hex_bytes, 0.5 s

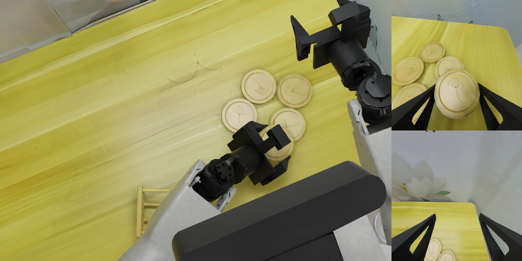R 221 993 394, -36 34 87, 92 -2 39, 89. L 168 1219 188, 65 63 42, 55 0 -84, 79. Camera 1249, 0 98 17, 100 0 0

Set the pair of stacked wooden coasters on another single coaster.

8008008008008008000218247D88577FE7F87FA3E0
